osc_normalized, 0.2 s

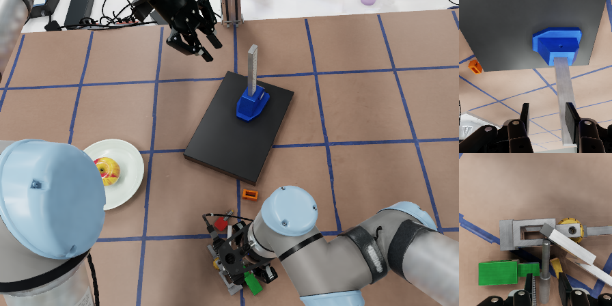R 249 -18 40, -13 23 -96, 87 50 0, 30. L 677 41 251, -30 -53 -79, 87 -49 0, 40. Camera 171 -20 808, 41 4 -91, -2 -100 -5

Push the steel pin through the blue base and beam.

[0.000, 0.000, 0.000, 0.002, 0.006, 0.001, 1.00, 0.000, 0.000, 0.000, 0.000, 0.000, 0.000, 0.11]
